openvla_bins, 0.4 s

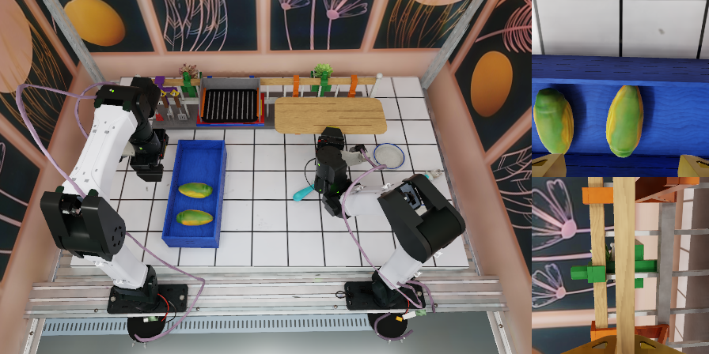R 181 -127 960, 19 -81 56, 1 57 82, 6. L -271 -28 873, 0 48 88, 0 -88 48, 49. Camera 945, 0 -48 -88

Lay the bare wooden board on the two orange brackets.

128 121 132 129 127 127 0 128 128 128 128 128 128 137
